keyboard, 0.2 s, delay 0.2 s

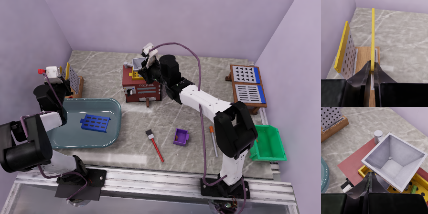R -86 625 538, -76 20 62, 64 2 77, 0. L -442 695 537, -10 11 99, 100 0 10, 4. Camera 849, 1 87 50, 100 -1 0

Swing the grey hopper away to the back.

R> d7 w21 L> d2 x4
